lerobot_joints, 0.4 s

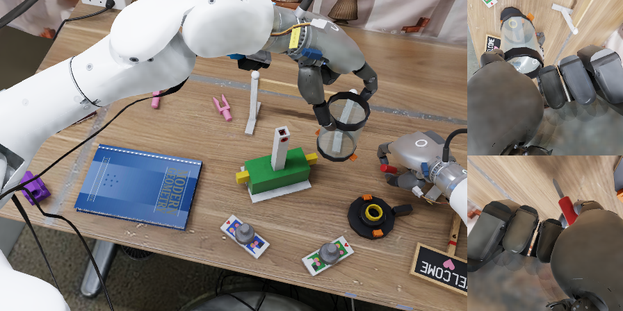R joints -44 -56 -37 -107 -48 -1 18, 557 -159 61, 20 7 -98, -95 -24 -21, 14, tips -39 -153 232, -38 -173 231, -11 -138 135, 9 -142 131, 21 -151 119. L joints 1 52 45 -128 12 10 -57, 466 -12 351, -12 -13 -98, 86 -50 -4, 61, tips -61 138 231, -63 214 230, -18 148 133, 0 151 127, 13 162 117. Camera 28 57 903, 51 11 -86, 20 -98 0
{"right_j1.pos": -43.7, "right_j2.pos": -55.9, "right_j3.pos": -36.6, "right_j4.pos": -106.7, "right_j5.pos": -47.8, "right_j6.pos": -1.1, "right_j7.pos": 18.1, "right_grip.pos": 15, "right_thumb_x.pos": -39.1, "right_thumb_y.pos": -152.9, "right_thumb_z.pos": 232.1, "right_index_x.pos": -38.1, "right_index_y.pos": -172.9, "right_index_z.pos": 231.1, "right_middle_x.pos": -11.3, "right_middle_y.pos": -138.4, "right_middle_z.pos": 135.4, "right_ring_x.pos": 9.3, "right_ring_y.pos": -141.5, "right_ring_z.pos": 131.1, "right_little_x.pos": 21.2, "right_little_y.pos": -150.9, "right_little_z.pos": 118.9, "left_j1.pos": 1.0, "left_j2.pos": 51.8, "left_j3.pos": 45.4, "left_j4.pos": -128.1, "left_j5.pos": 11.7, "left_j6.pos": 9.7, "left_j7.pos": -57.5, "left_grip.pos": 64, "left_thumb_x.pos": -60.7, "left_thumb_y.pos": 137.8, "left_thumb_z.pos": 230.9, "left_index_x.pos": -63.4, "left_index_y.pos": 213.6, "left_index_z.pos": 229.9, "left_middle_x.pos": -18.0, "left_middle_y.pos": 147.5, "left_middle_z.pos": 132.9, "left_ring_x.pos": -0.4, "left_ring_y.pos": 150.7, "left_ring_z.pos": 127.1, "left_little_x.pos": 13.1, "left_little_y.pos": 162.0, "left_little_z.pos": 117.1}

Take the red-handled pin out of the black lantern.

{"right_j1.pos": -33.0, "right_j2.pos": -51.7, "right_j3.pos": -45.0, "right_j4.pos": -102.7, "right_j5.pos": -62.7, "right_j6.pos": 2.7, "right_j7.pos": 26.2, "right_grip.pos": 0, "right_thumb_x.pos": -39.1, "right_thumb_y.pos": -152.9, "right_thumb_z.pos": 232.1, "right_index_x.pos": -38.1, "right_index_y.pos": -172.8, "right_index_z.pos": 231.0, "right_middle_x.pos": -11.3, "right_middle_y.pos": -138.3, "right_middle_z.pos": 135.5, "right_ring_x.pos": 9.3, "right_ring_y.pos": -141.5, "right_ring_z.pos": 131.1, "right_little_x.pos": 21.2, "right_little_y.pos": -150.9, "right_little_z.pos": 118.9, "left_j1.pos": 0.9, "left_j2.pos": 51.9, "left_j3.pos": 45.6, "left_j4.pos": -128.1, "left_j5.pos": 11.6, "left_j6.pos": 9.8, "left_j7.pos": -57.3, "left_grip.pos": 19, "left_thumb_x.pos": -60.9, "left_thumb_y.pos": 137.3, "left_thumb_z.pos": 230.9, "left_index_x.pos": -63.1, "left_index_y.pos": 213.1, "left_index_z.pos": 230.0, "left_middle_x.pos": -18.0, "left_middle_y.pos": 147.5, "left_middle_z.pos": 132.9, "left_ring_x.pos": -0.4, "left_ring_y.pos": 150.7, "left_ring_z.pos": 127.1, "left_little_x.pos": 13.1, "left_little_y.pos": 162.0, "left_little_z.pos": 117.1}
